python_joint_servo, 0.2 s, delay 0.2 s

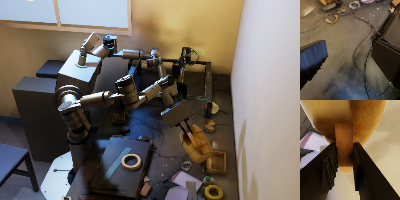R joints 40 60 -15 -72 76 84 -37, 584 -255 218, 56 -25 -79, 82 32 48, 19. L joints -13 63 -22 -90 -74 64 -31, 467 6 173, 23 -56 -80, -85 -52 12, 71. Camera 510 -1498 1265, -9 82 -56, 99 10 0
right.servo_j([0.704, 1.038, -0.261, -1.261, 1.324, 1.458, -0.646])
right.gripper.move(0.019)
left.servo_j([-0.219, 1.106, -0.378, -1.572, -1.290, 1.111, -0.549])
left.gripper.move(0.071)

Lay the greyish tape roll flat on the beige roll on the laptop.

right.gripper.move(0.000)
left.servo_j([-0.080, 0.893, -0.781, -1.835, -1.696, 1.472, -0.255])
left.gripper.move(0.072)
